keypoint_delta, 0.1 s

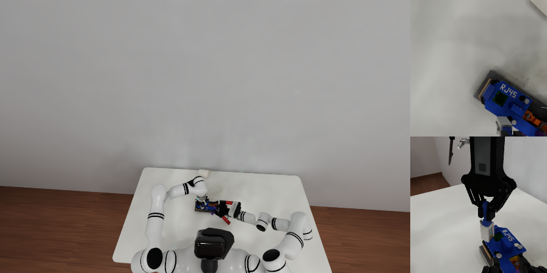R 73 1184 373, -75 53 38, 49 6 87, 30. L -21 1159 395, 2 100 -6, 90 1 43, 11. Camera 1338, 0 75 66, 100 0 0

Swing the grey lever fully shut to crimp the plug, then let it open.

R495492510496499489504514492 L498497512489500490506500505
